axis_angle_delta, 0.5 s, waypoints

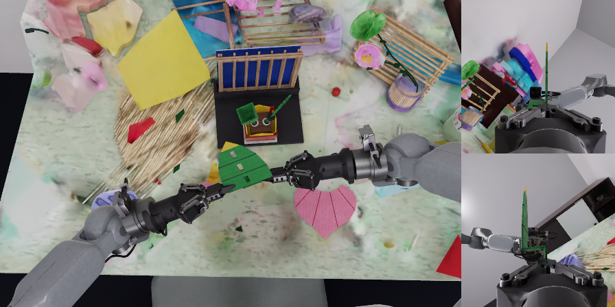R 385 -53 240, -2 99 -11, 80 -5 -60, 2. L 367 8 269, 19 -94 30, -80 3 60, 2. Camera 124 37 1326, 28 -3 -96, -11 -99 0

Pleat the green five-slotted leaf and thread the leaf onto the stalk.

right position: 0.3 0.2 0.4; rotation: 0.61 -0.63 -0.47 0.2; gripper: 1.7
left position: 0.0 0.0 -0.3; rotation: 0.70 0.65 0.29 0.4; gripper: 0.0
